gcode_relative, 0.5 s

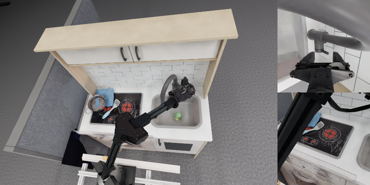R 417 -282 89, 64 1 -77, 77 1 64, 45. Camera 6 -251 764, 47 23 -85, 13 -97 -19

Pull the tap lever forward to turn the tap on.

G91 G1 X15.4 Y-0.5 Z0.3 A-1.0 B-1.3 C-1.0 S20.0
